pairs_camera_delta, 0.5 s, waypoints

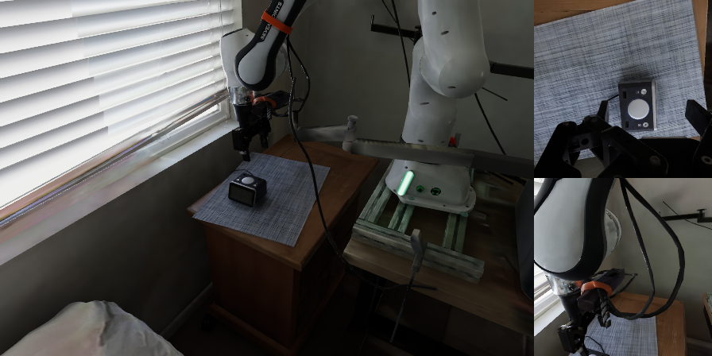R -32 -70 1013, 15 87 47, -57 46 -68, 86. Camera 685, 0 -83 -56

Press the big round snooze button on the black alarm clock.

position x=-2 y=+2 z=+2 rotation rx=+0.0 ry=+0.0 rz=-0.1 grip=+1
